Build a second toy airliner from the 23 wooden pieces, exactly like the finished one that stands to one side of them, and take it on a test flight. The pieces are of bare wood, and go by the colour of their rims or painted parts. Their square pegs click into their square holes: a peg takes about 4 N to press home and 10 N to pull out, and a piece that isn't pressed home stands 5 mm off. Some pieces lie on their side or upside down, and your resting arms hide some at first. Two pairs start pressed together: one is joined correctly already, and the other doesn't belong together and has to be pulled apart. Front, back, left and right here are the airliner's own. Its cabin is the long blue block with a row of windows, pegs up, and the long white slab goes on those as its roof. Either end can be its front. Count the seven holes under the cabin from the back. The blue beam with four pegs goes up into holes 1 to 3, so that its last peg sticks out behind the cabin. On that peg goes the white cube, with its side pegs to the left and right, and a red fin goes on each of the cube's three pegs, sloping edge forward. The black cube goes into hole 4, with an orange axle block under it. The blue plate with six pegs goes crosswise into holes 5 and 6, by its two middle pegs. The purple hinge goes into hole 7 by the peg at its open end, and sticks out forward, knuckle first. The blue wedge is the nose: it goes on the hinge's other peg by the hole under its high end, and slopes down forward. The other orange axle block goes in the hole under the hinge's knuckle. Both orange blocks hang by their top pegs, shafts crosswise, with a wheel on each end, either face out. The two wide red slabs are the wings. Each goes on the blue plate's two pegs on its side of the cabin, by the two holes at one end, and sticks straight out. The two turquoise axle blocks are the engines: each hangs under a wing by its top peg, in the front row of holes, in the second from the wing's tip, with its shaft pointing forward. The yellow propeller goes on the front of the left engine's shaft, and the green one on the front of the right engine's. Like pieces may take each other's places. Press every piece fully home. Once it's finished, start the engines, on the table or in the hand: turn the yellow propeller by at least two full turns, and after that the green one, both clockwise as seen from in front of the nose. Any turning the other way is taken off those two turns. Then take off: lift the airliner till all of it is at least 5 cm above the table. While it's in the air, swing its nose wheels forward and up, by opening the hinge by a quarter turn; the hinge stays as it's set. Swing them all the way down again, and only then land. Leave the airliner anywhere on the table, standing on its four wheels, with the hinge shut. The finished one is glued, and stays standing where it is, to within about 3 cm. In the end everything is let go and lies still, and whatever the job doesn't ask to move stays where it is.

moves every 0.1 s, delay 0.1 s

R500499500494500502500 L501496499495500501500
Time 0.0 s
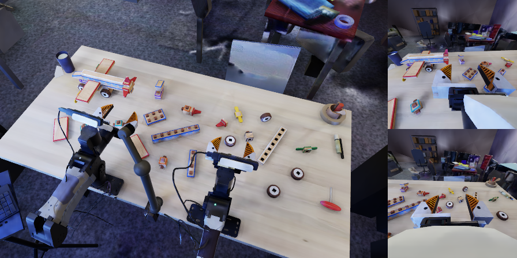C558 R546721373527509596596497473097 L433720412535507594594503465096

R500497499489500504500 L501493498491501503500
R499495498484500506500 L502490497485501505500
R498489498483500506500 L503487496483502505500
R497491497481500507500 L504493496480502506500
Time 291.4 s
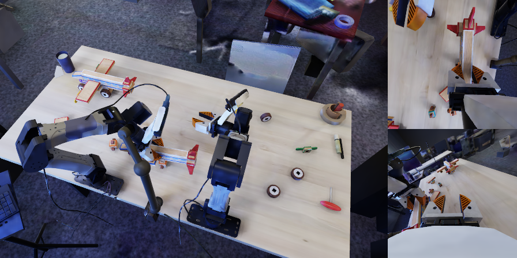C558 R509726404417520552555536575051 L473736368553584491481501402031

hold
R494499504501499495500
R488497509502499489500
R482499512502497483500
R478503510501495480500
R479508505501493478500
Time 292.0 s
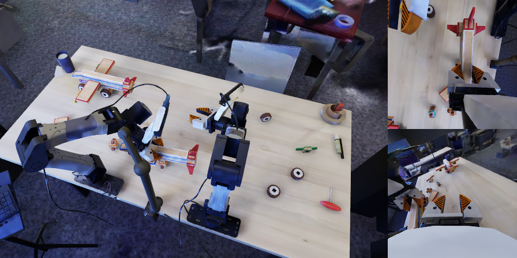C558 R505724408417526550556528578051 L473736368553584491481501402031

R480514500500492477500
R481521496498490477500
R482527493497487478500
R483530491497485479500
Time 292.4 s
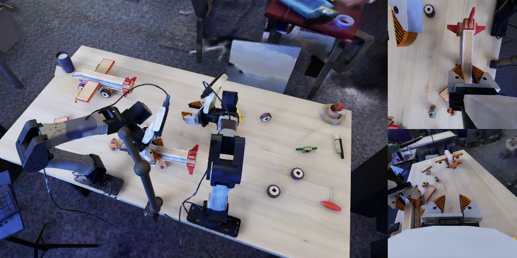C558 R498723412420540544552512585051 L473736368553584491481501402031

R484531488497483480500
R484531486498481481500
R485530486499479483500
R486531487500478485500
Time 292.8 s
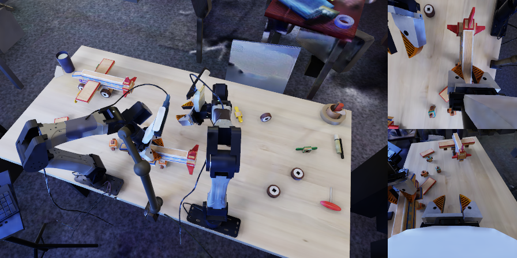C558 R492729413422554531539502592051 L473736368553584491481501402031

R486532487500477487500
R486533487501476489500
R486532488503475490500
R488531490504476492500
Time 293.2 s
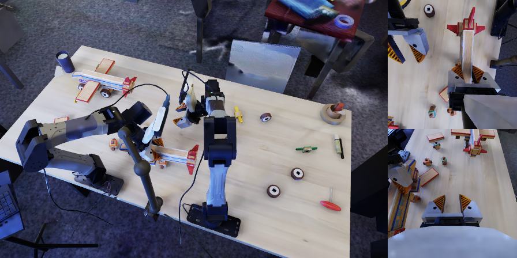C558 R487737414423562517518495598051 L473736368553584491481501402031

R490528491504478494500
R492524491503481496500
R495516488500487497500
R495513488500489498500
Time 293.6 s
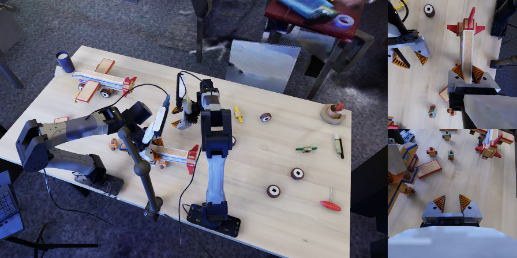C558 R484745416424565507498486599051 L473736368553584491481501402031

R495512489500491498500
R495512491500491498500
R495514491499491498500
R496514491499492498500
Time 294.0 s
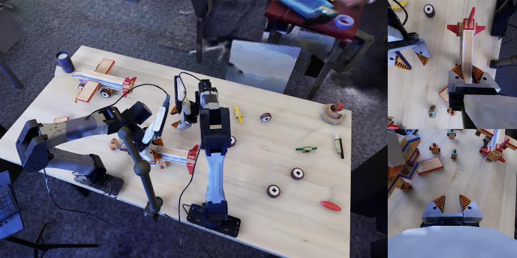C558 R483747417425566505490481598051 L473736368553584491481501402031

R496513491498492498500
R496512490498493498500
R497510489497494499500
R498508486496496499500
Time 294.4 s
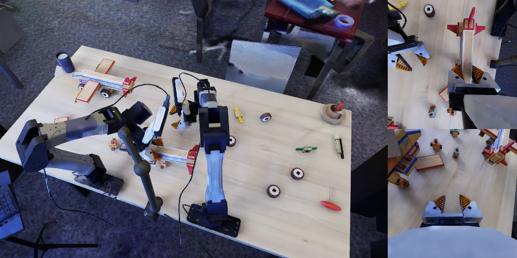C558 R482749418425566503484478596051 L473736368553584491481501402031

R498506486495497499500
R498505487494498499500
R499505487494498499500
R499505487494498499500
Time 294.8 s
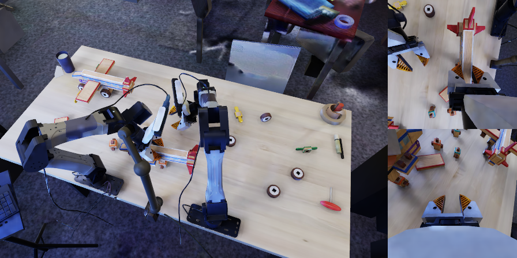C558 R482750418425566502482477596051 L473736368553584491481501402031

R499506488495499499500
R499505491496499499500
R500503494
R501503496
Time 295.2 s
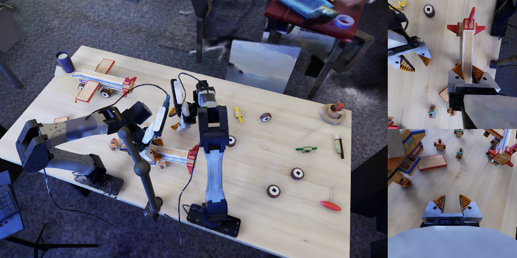C558 R481750416425567499481480596051 L473736368553584491481501402031

R501502498
R501502499
hold
hold
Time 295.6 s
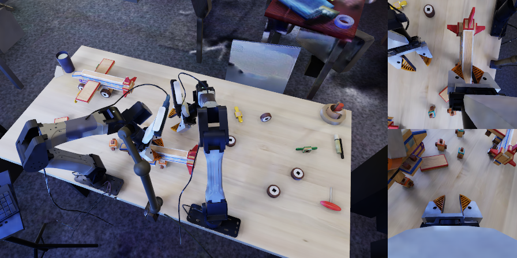C558 R481751415426567498481481596051 L473736368553584490481501402031

hold
L500502500
L500505500500501500490
L500505500
L502502501
L503499502
L504497502
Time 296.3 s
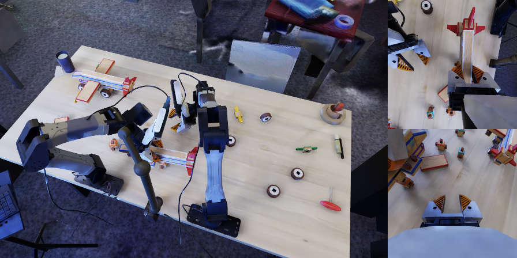C558 R482751415426567498481482596051 L473738367552585489481499402031

L504497502
L504497502
L504497502
L503498502
L502498501
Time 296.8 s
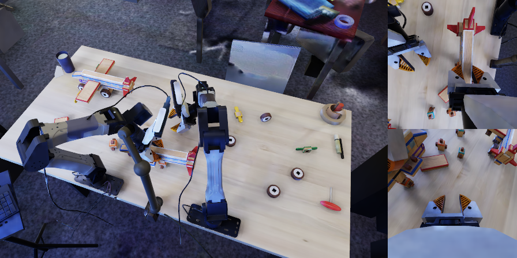C558 R482751415426567498481482596051 L473738368553584490481500402031

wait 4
L501498501
L501498501
L501498501
L501498501
hold
hold
hold
L501498501
L501498501
hold
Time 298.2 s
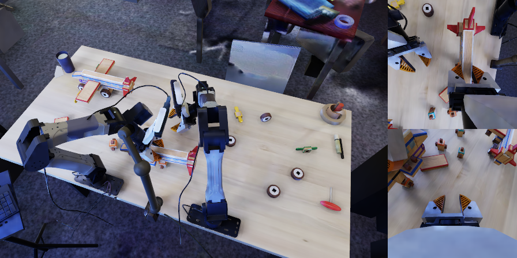C558 R482751415426567498481482596051 L474738368553584490480500402031

hold
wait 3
L499504499499500502490
L498507499499500503490
L498507499499500503490
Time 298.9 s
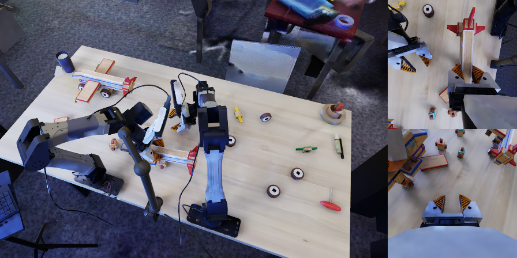C558 R482751415426567498481482596051 L474738368553584490480500402031

L498507500499499504490
L498508500498499504490
L498508500499499504490
L497509500500499502490
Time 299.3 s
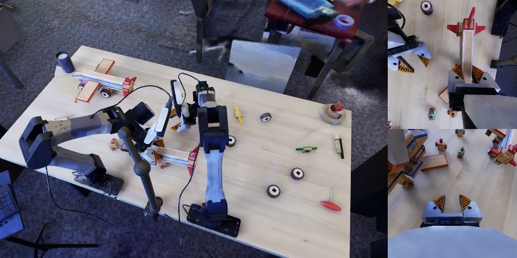C558 R482751415426567498481482596051 L474739368551585488480498402031

L496512501502499500490
L494514500502499501490
L491516499502499503490
L490516499501498504490
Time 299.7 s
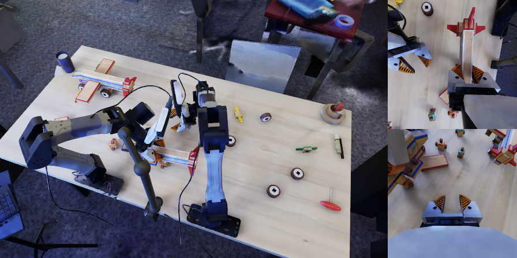C558 R482751415426567498481482596051 L475739368552585489480499402031

L488519498500498506490
L486521498500498507490
L486521498500498507490
L483523497500498508490
L481525496499498510490
L481526496499498510490
L478528496499498511490
L476529495499498512490
L476530495499498513490
L473532494498497514490
L471534494498497515490
L471534494498497515490
L500500500500500500490
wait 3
L499494500
L499487500
L499484500501499500490
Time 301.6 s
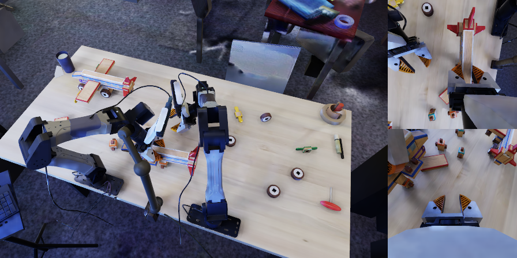C558 R482751415426567498481482596051 L475738368552585489480499402031

L498485499502498499490
L495493498
L494496497
L496498500
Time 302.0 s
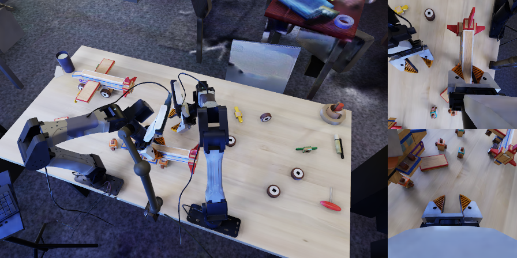C558 R482751415426567498481482596051 L475734368554584490480501402031

L496500500
L494500499
L492500497
L490501496
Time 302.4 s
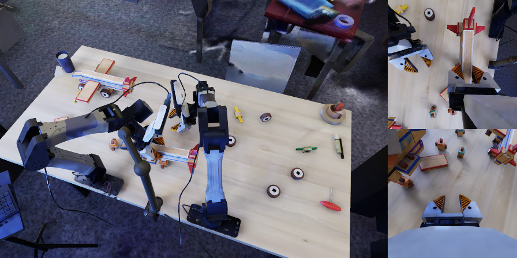C558 R482751415426567498481482596051 L475734368554584490480501402031

L488504495
L487511495
L487516495500498503490
L489517496500498503490
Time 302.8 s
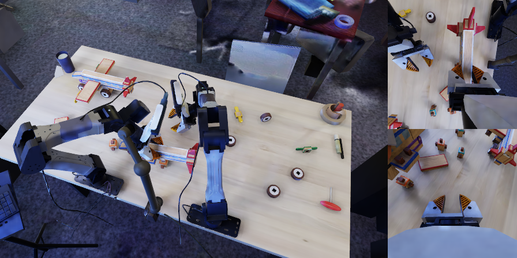C558 R482751415426567498481482596051 L473732367556583491480502402031

L492516498500498503490
L495515500
L496513502
L497511502
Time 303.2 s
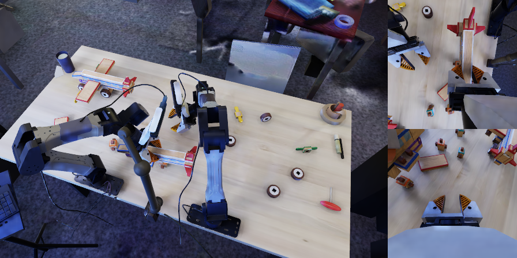C558 R482751415426567498481482596051 L471735365554584490481500402031

L498508502
L498507503
L497508503
L497508502
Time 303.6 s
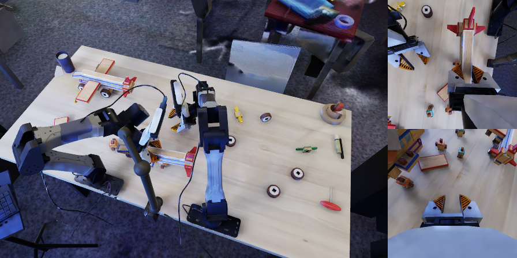C558 R482751415426567498481482596051 L471736365554583490481500402031

L497507502
L498503502
hold
hold
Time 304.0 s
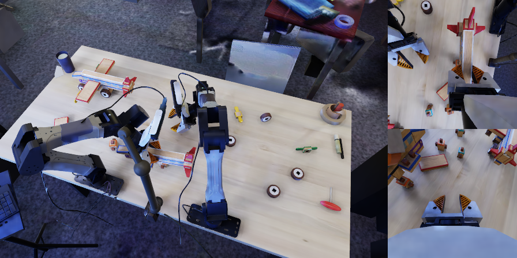C558 R482751415426567498481482596051 L471737366553584491482501402031

hold
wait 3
L503501501500501500490
L505501502
L507501503
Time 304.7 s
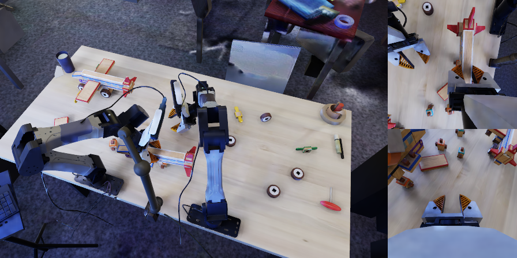C558 R482751415426567498481482596051 L471737366554584492482502402031

L509501504500502500490
L510499505
L511497506500503499490
L510494505500503499490
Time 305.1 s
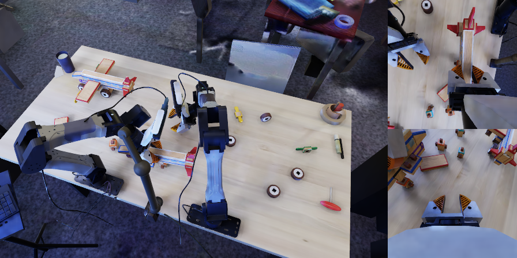C558 R482751415426567498481482596051 L472739367552585491482501402031

L509494504501503499490
L507494503
L505494503
L505494503
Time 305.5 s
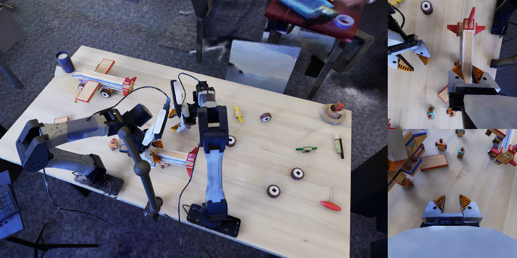C558 R482751415426567498481482596051 L473739367552585490481500402031

L505494503
L505494502
L503495501
L501498500
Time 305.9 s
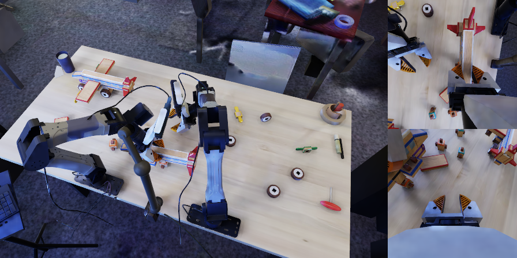C558 R482751415426567498481482596051 L474738368553584490479502402031

hold
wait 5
L499503498498500501490
L499506498497500502490
L499507498497500502490
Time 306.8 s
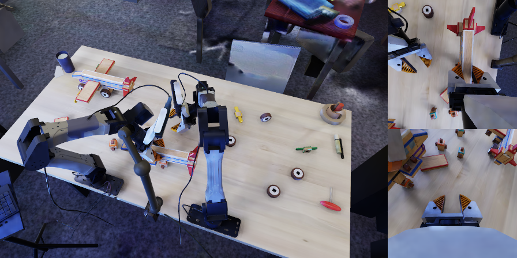C558 R482751415426567498481482596051 L474738368552585490479502402031

L499508499497500503490
L499508499498500503490
L498508499498499503490
L498510500499499501490
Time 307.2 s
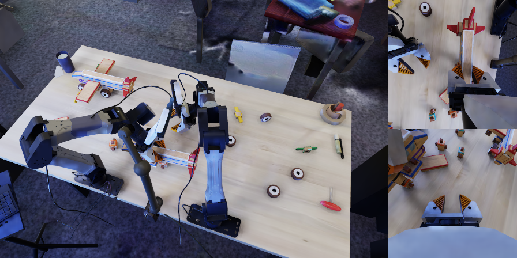C558 R482751415426567498481482596051 L475739368551585488478499402031

L498512501500498499490
L496514500500498501490
L493517499499498502490
L491518498499498504490
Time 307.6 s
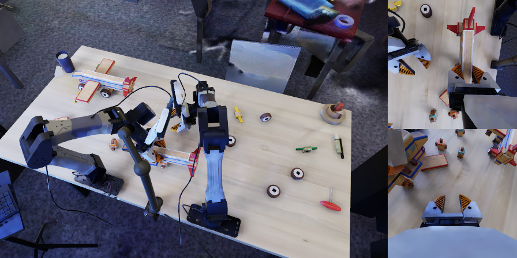C558 R482751415426567498481482596051 L475739368552584488478500402031

L488520498499498505490
L486522498498498507490
L485523497498498507490
L483524497498498508490
L481526496497497510490
L480527496497497510490
L478529495497497511490
L475531495497497513490
L500500500500500500490
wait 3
L499494500
L499487500
L498485502501498500490
L497486503503497499490
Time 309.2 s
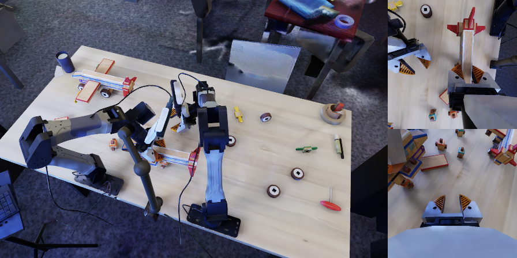C558 R482751415426567498481482596051 L475737368552584488478499402031

L496492502503497499490
L495495502502497500490
L496497503502497500490
L496499504502497501490
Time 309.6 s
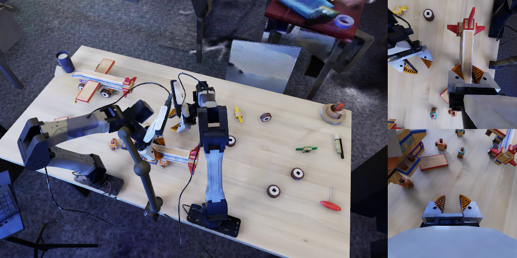C558 R482751415426567498481482596051 L475735368554584489479500402031

L497499503502497500490
L497498504502498500490
L498499503
L498500502
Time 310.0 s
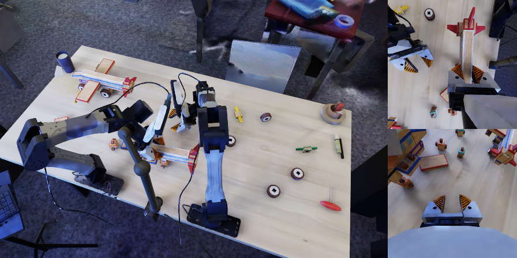C558 R482751415426567498481482596051 L475734368554584490480501402031

L499504501
L499507501
L499510500
L499512500
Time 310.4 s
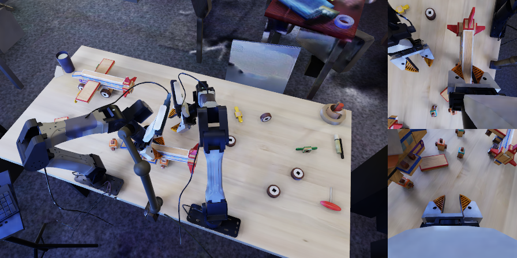C558 R482751415426567498481482596051 L475734369553584491481502402031

L500511500
L501507501
L502505501
L502504501
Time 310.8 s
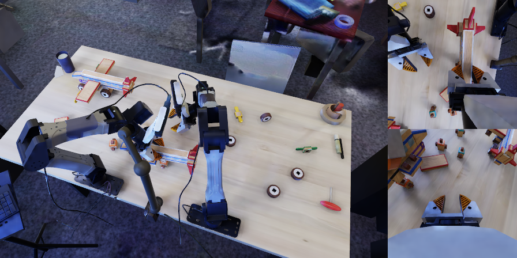C558 R482751415426567498481482596051 L474736368553584491481502402031

L501505500
L500505500
L500505500
L500503500
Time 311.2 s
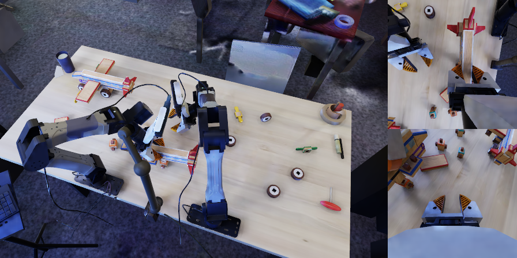C558 R482751415426567498481482596051 L474737368553584491481502402031

hold
hold
hold
hold
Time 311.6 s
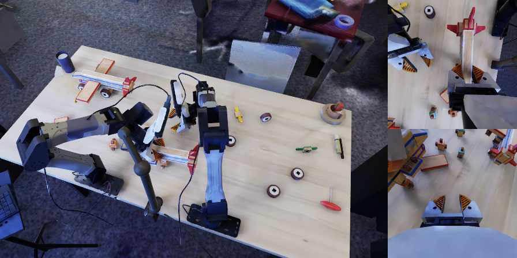C558 R482751415426567498481482596051 L474737369554584491481502402031

hold
L499504499499500502490
L499507499498500503490
L499507499498500503490
L499509499497500504490
L499509499497500504490
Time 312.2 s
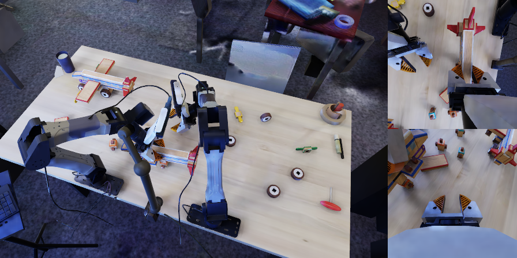C558 R482751415426567498481482596051 L474739368552585490481501402031

L499508499498500504490
L499509500499500502490
L500507500501500499490
L497509500501500500490
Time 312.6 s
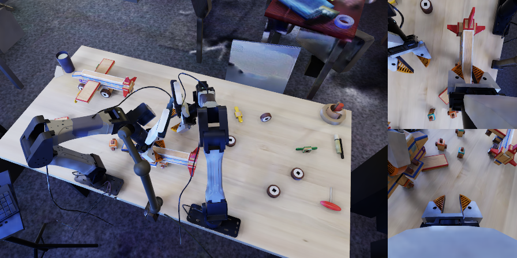C558 R482751415426567498481482596051 L475740368551585489481499402031

L494510499500500502490
L493509499499500504490
L491510498499499505490
L489512497499499506490
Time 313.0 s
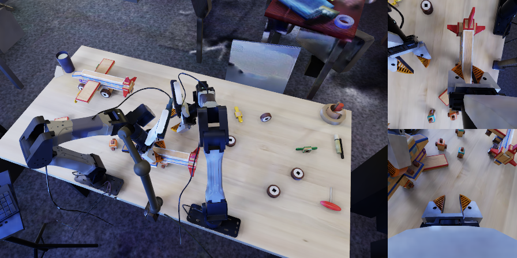C558 R482751415426567498481482596051 L475741368552585489480500402031

L488513497499499507490
L486514497498499508490
L484515496498499509490
L483516496498499509490
L481518495498499511490
L479520495498499512490
L478521495497498512490
L476523494497498513490
L473524493497498515490
L472525493497498515490
L470527492497498516490
L468529491496498517490
L467529491496498518490
L500500500500500500490
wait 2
L499501501
L502487500500500499490
L505472499500501497490
L505470499500501497490
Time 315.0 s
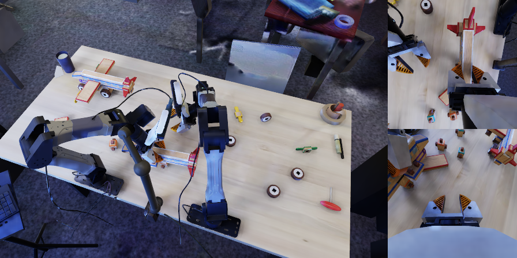C558 R482751415426567498481482596051 L474741368552585489481500402031

L505458498500500497490
L503451496499499498490
L500450494497498500490
L494450489494492505490
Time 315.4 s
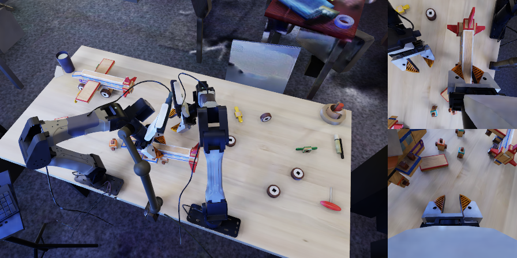C558 R482751415426567498481482596051 L476731369553584490481501402031

L487454484490486509490
L483467482489485512490
L482481484489485512490
L482492488490486512490
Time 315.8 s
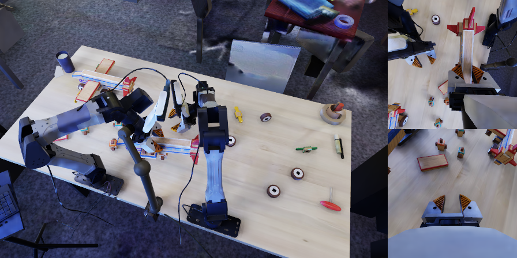C558 R482751415426567498481482596051 L476717367552585491492494401031

L483495490491486512490
L484493491492483512490
L484491491492480512490
L482493491492476513490
